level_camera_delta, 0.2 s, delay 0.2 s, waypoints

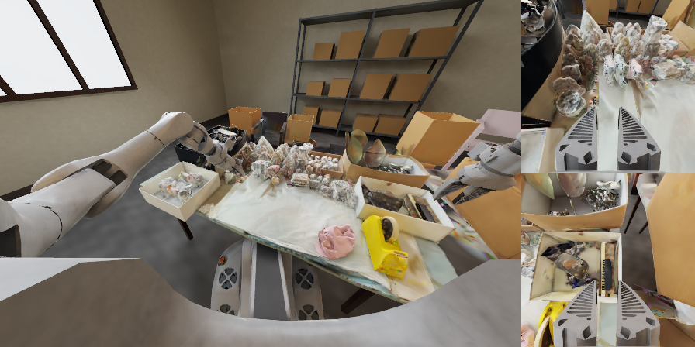R 709 407 397, 10 97 23, 91 0 -41, 49. L -122 465 652, 35 82 45, 87 -10 -49, 51. Base. Camera 587, 0 58 81, 100 1 0

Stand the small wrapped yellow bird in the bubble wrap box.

R501499501500500500501 L665504496497512501501 B500500499
